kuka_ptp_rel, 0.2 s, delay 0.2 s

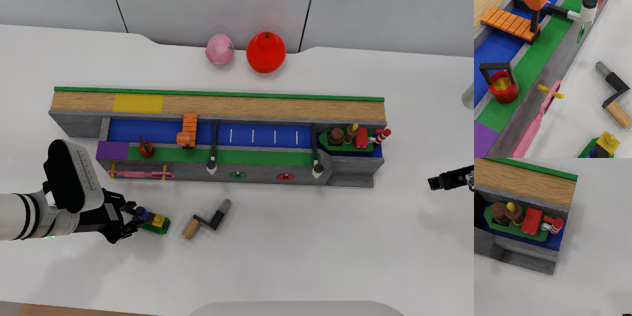R joints 65 43 -165 -105 91 44 35, 342 -275 171, 20 7 -98, 33 -94 0, 39. L joints -24 -56 157 99 79 15 -132, 277 233 78, 26 -43 -87, -86 -52 0, 31. Camera 112 40 771, 38 2 -93, 6 -100 0

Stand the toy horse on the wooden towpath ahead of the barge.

R: GRIP(39.4)
L: PTP_REL {A1 -0.44, A2 -0.97, A3 0.47, A4 -0.85, A5 0.49, A6 -0.25, A7 -0.48}
L: GRIP(29.9)
